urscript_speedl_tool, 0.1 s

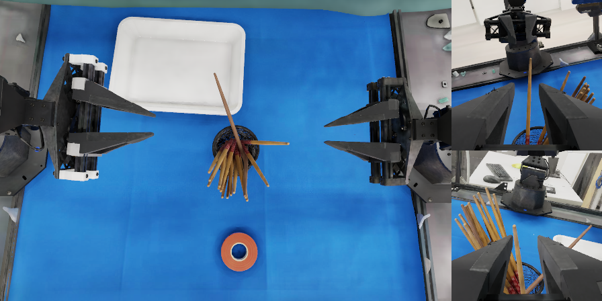R 163 415 115, -100 -1 -3, -3 -21 98, 19. L -96 365 112, 100 1 -7, -7 20 -98, 18. Camera 665, 2 98 21, 100 -2 0

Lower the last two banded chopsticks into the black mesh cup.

speedl(in_tool([0.007, 0.001, -0.029, 0.00, 0.00, 0.00]), a=5) # right
rq_move(177) # right
speedl(in_tool([0.008, 0.000, -0.028, 0.00, 0.00, 0.00]), a=5) # left
rq_move(177) # left
